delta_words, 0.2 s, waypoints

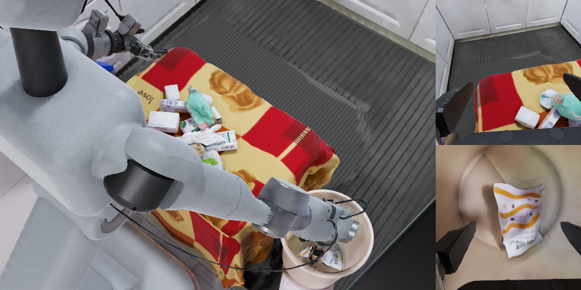R 322 1533 508, 5 100 7, 46 -9 88, 100. L -175 1041 958, 61 57 55, 67 -1 -74, 100. Camera 1810, 0 86 51, 100 0 0

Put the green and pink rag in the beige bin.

R right 1 up 28 tipnear 2 tipleft 2 close 1
